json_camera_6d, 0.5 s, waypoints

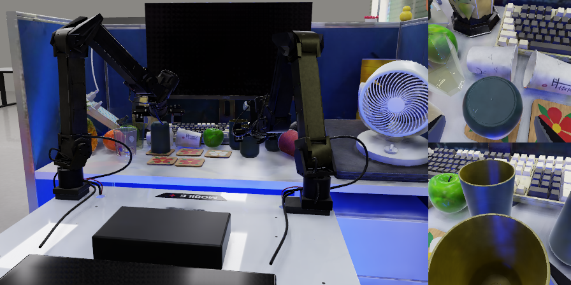R 122 -26 1341, -23 13 97, 97 -5 24, 75. L -187 -73 1346, -9 35 93, 99 -1 10, 80. Camera 362, 0 -97 -23
{"right": {"position": [0.122, -0.026, 1.341], "rotation": [-0.082, -0.991, 0.109, 0.970, -0.054, 0.236], "gripper": 0.075}, "left": {"position": [-0.187, -0.073, 1.346], "rotation": [-0.044, -0.935, 0.351, 0.995, -0.009, 0.100], "gripper": 0.080}}

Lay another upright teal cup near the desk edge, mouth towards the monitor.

{"right": {"position": [0.121, -0.030, 1.342], "rotation": [-0.082, -0.991, 0.103, 0.970, -0.055, 0.236], "gripper": 0.054}, "left": {"position": [-0.186, -0.106, 1.309], "rotation": [0.301, -0.892, 0.336, 0.953, 0.292, -0.078], "gripper": 0.088}}
